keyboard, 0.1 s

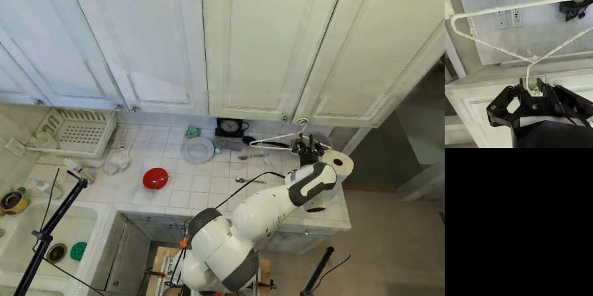R 376 828 631, 10 0 100, -99 -12 10, 38. Camera 1291, 0 82 57, 100 0 0

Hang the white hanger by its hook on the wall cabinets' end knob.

> s4 x1
